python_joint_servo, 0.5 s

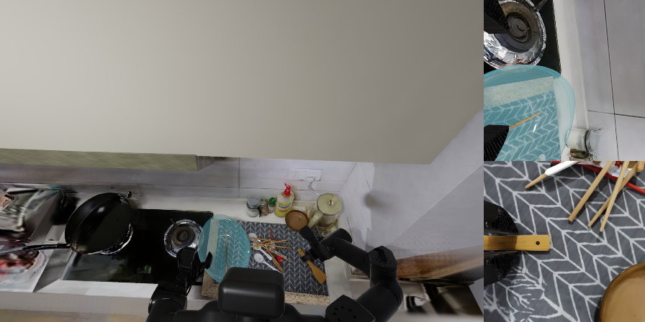R joints -63 -53 99 -81 -74 41 0, 422 -323 22, 17 11 -98, 57 -82 1, 21. L joints 33 13 2 -139 8 45 -2, 376 231 182, 81 -11 -57, -16 -99 -3, 105. Camera -79 31 1390, 65 1 -76, 3 -100 2
right.servo_j([-1.100, -0.923, 1.724, -1.412, -1.291, 0.719, -0.005])
right.gripper.move(0.021)
left.servo_j([0.578, 0.220, 0.041, -2.420, 0.144, 0.782, -0.032])
left.gripper.move(0.105)

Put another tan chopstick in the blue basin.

right.servo_j([-1.097, -0.921, 1.727, -1.412, -1.285, 0.712, -0.005])
right.gripper.move(0.034)
